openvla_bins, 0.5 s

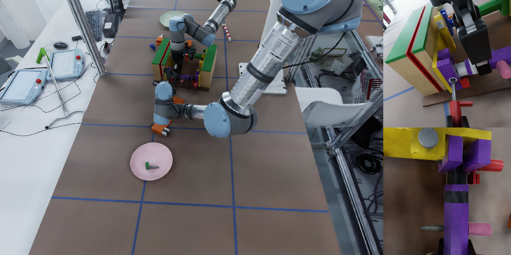R -76 -303 1395, 1 74 68, -22 66 -72, 31. L -151 -234 1341, -9 -25 97, 90 39 19, 16. Camera 1026, 0 -58 -82

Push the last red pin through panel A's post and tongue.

128 128 128 128 128 128 0 129 126 130 128 128 128 0
